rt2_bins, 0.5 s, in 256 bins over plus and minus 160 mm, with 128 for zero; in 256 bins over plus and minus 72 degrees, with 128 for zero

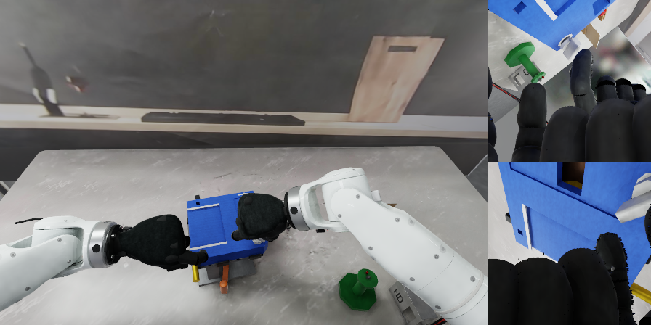R 408 -36 172, 0 1 -100, -29 -96 -1, 25, tips 2 -131 184, 12 -160 187, 2 -129 114, 45 -151 89, 21 -128 75. L 343 97 180, 4 -49 -87, 25 -84 49, 30, tips -25 141 205, -24 170 193, -16 130 115, -2 131 104, 11 127 98. Camera 86 -10 711, 72 0 -70, 1 -100 1

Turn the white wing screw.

0 127 127 126 128 128 199 181 128 128 128 128 128 128 128 128 128 128 128 128 128 128 128 128 128 128 128 128 128 170 128 128 128 128 128 128 128 128 128 128 128 128 128 128 128
